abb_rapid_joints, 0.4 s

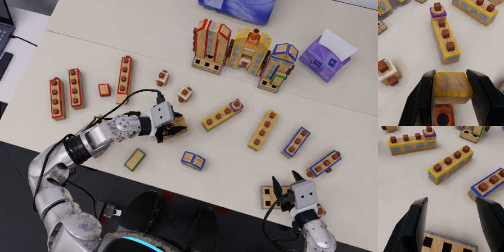R joints -5 -56 -8 -14 37 35 40, 320 -205 112, 68 54 -49, 64 -76 5, 49. L joints -35 61 -35 -9 -57 30 -17, 345 101 97, 57 -64 -52, -74 -67 0, 31. Camera 137 -22 857, 26 12 -96, 43 -90 0
T_ROB_R: MoveAbsJ [-4.6,-55.5,-8.2,-14.1,36.7,34.8,39.8], vmax, fine, tool0;
T_ROB_R: g_MoveTo 48.9;
T_ROB_L: MoveAbsJ [-35.0,60.9,-34.9,-8.9,-56.8,29.5,-17.4], vmax, fine, tool0;
T_ROB_L: g_MoveTo 30.9;

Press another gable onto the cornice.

T_ROB_R: g_MoveTo 49.0;
T_ROB_L: MoveAbsJ [-33.1,58.2,-35.4,-6.2,-55.1,27.2,-13.8], vmax, fine, tool0;
T_ROB_L: g_MoveTo 0.0;
